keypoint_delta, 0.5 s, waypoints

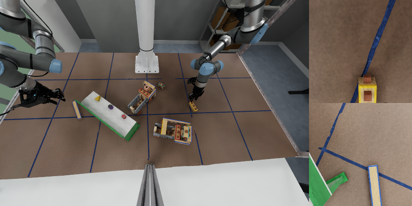R -593 581 267, 0 100 1, -88 1 -47, 46. L 379 727 372, 9 96 -25, 93 0 38, 46. Camera 809, 4 91 42, 100 -5 0

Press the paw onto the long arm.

R469525510494500500506499498 L500500500504500502496500498
